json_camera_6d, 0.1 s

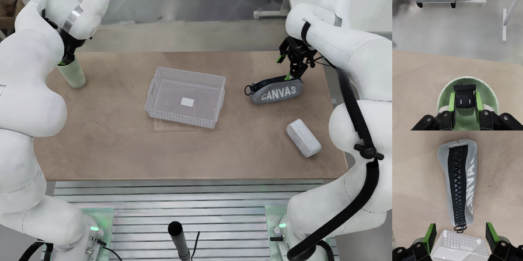R 326 -225 1140, -25 49 83, 25 86 -44, 76. L -510 -274 1158, -60 47 65, -19 -87 45, 27. Camera 1063, 0 -45 -89
{"right": {"position": [0.326, -0.225, 1.140], "rotation": [0.936, -0.094, 0.339, 0.246, 0.864, -0.439], "gripper": 0.076}, "left": {"position": [-0.510, -0.274, 1.158], "rotation": [-0.773, -0.144, -0.618, -0.194, -0.873, 0.447], "gripper": 0.027}}

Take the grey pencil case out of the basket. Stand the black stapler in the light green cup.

{"right": {"position": [0.326, -0.225, 1.140], "rotation": [0.936, -0.094, 0.339, 0.246, 0.864, -0.439], "gripper": 0.075}, "left": {"position": [-0.510, -0.272, 1.167], "rotation": [-0.772, -0.141, -0.620, -0.197, -0.874, 0.444], "gripper": 0.000}}
